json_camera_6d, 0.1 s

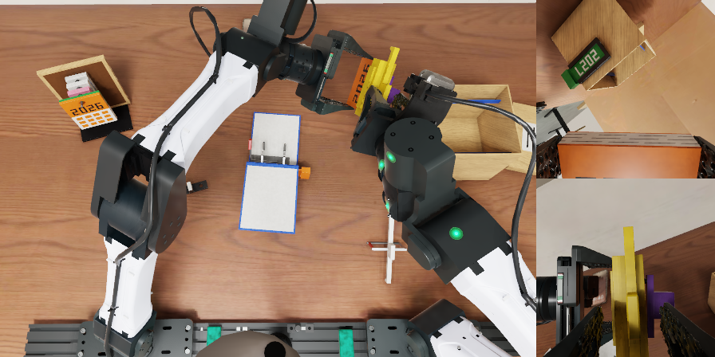R 168 -119 647, -1 -77 63, 94 20 26, 40. L 145 -162 743, 89 16 43, 30 -91 -29, 80. Camera 883, 0 -34 -94
{"right": {"position": [0.168, -0.119, 0.647], "rotation": [0.330, -0.600, -0.729, 0.944, 0.199, 0.263], "gripper": 0.040}, "left": {"position": [0.145, -0.162, 0.743], "rotation": [-0.342, -0.389, 0.856, 0.303, -0.907, -0.291], "gripper": 0.080}}

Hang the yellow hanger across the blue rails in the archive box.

{"right": {"position": [0.168, -0.119, 0.647], "rotation": [0.330, -0.600, -0.729, 0.944, 0.199, 0.263], "gripper": 0.000}, "left": {"position": [0.145, -0.162, 0.743], "rotation": [-0.340, -0.389, 0.856, 0.303, -0.907, -0.292], "gripper": 0.039}}
